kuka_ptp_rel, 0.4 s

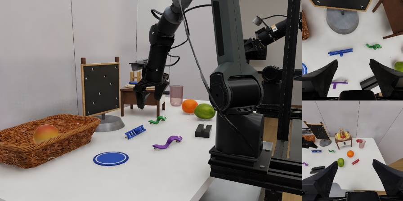R joints 2 0 -28 -2 61 -1, 114 -307 280, 87 3 -49, 5 -100 4, 100. L joints -35 107 -64 3 34 -32, 333 75 114, 29 -17 -94, -12 -98 15, 90. Camera -123 877 282, 48 -86 -18, -87 -49 0

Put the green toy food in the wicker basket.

L: PTP_REL {A1 -7.96, A2 2.44, A3 -3.49, A4 4.46, A5 1.70, A6 -14.22}
